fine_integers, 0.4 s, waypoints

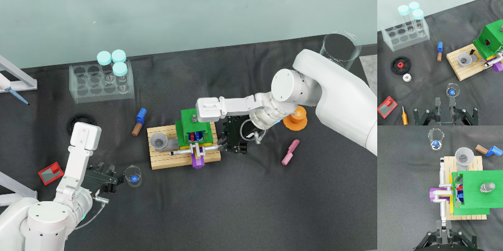R 501 -54 120, -1 50 -87, 100 4 2, 7. L 447 204 173, 66 -26 -71, -38 -93 0, 15. Camera 86 69 1083, 44 -5 -90, -11 -99 0
50075,-5386,12034,-18838,-19785,-5163,709,44659,20370,17273,27239,-5342,11341,1529

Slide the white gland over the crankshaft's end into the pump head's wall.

51247,-5318,12031,-18858,-19776,-5153,0,44626,20392,17270,27231,-5319,11345,1466
